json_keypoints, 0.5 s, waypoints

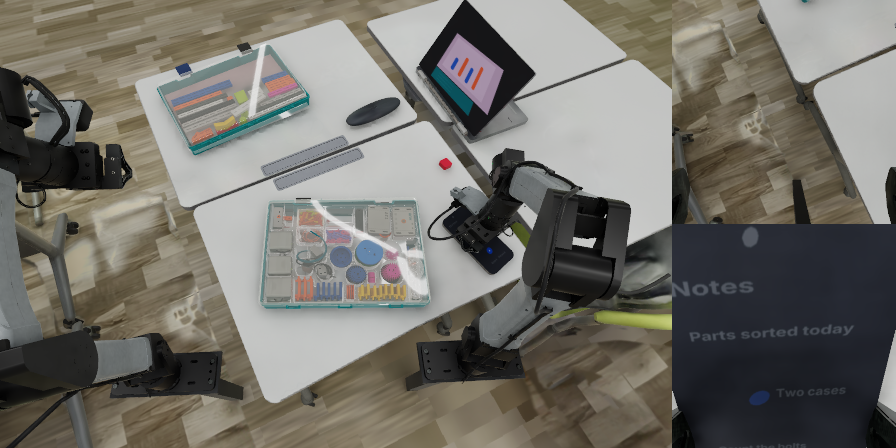R 272 -381 18, -1 0 -100, 57 -82 0, 84. L 283 357 305, 47 0 -88, 1 -100 0, 98. Camera -95 -18 830, 45 -3 -89, -5 -100 1
{"right": {"points": [273.8, -380.2, 137.7, 243.1, -337.9, 17.9, 301.8, -423.2, 17.5]}, "left": {"points": [227.0, 356.6, 411.3, 283.6, 297.9, 305.3, 282.7, 416.1, 305.2]}}

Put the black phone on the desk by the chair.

{"right": {"points": [271.4, -383.8, 135.4, 236.3, -335.7, 15.6, 304.1, -432.5, 15.2]}, "left": {"points": [226.9, 356.6, 411.4, 283.6, 297.9, 305.4, 282.7, 416.0, 305.3]}}
